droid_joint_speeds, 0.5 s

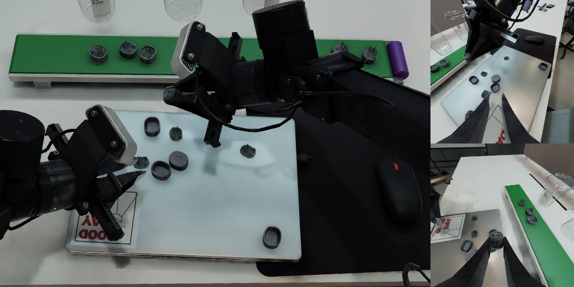R joints 23 114 80 -10 -41 -36, 417 8 107, 20 83 -52, 97 -23 1, 24. L joints -28 80 36 9 25 18, 303 65 105, 45 -72 -53, -85 -53 0, 20. Camera -2 -4 724, 48 -5 -87, -2 -100 5

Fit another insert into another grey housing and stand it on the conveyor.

[-0.10, 0.62, 0.86, -0.13, 0.15, 0.18, 1.00, -0.52, 0.27, -0.20, 0.51, -1.37, -0.78, 0.74]
